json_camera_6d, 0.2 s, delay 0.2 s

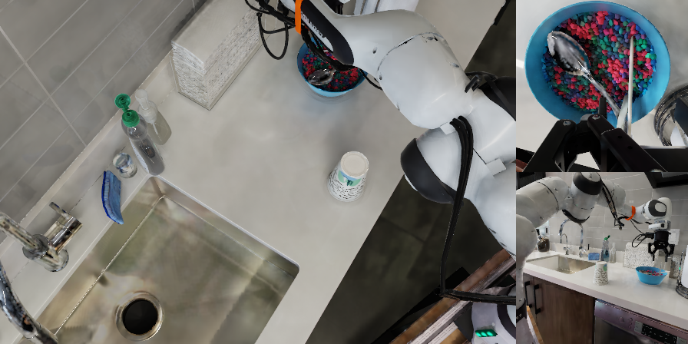R 182 -329 1153, 22 42 88, 18 -90 39, 67. Camera 1062, 0 -39 -92
{"arm": {"position": [0.182, -0.329, 1.153], "rotation": [-0.960, -0.074, 0.271, 0.180, -0.903, 0.391], "gripper": 0.067}}

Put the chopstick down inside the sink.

{"arm": {"position": [0.185, -0.309, 1.196], "rotation": [-0.965, -0.065, 0.253, 0.163, -0.907, 0.388], "gripper": 0.026}}
